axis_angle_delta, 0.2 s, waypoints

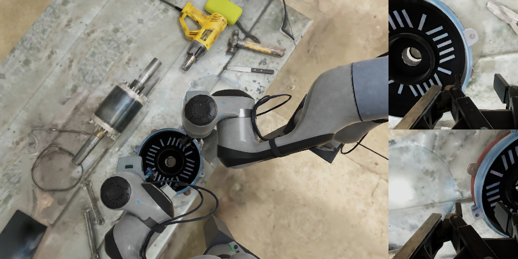R 349 -8 202, 2 1 -100, 16 99 1, 49. L 399 244 172, 1 2 -100, 13 99 2, 48. Camera 279 108 1130, 9 -13 -99, -82 -57 0

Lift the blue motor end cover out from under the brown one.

right position: 0.6 1.7 -1.2; rotation: -0.51 0.60 -0.62 1.2; gripper: 4.8
left position: -0.2 -0.7 0.0; rotation: -0.36 0.19 -0.91 2.8; gripper: 4.8
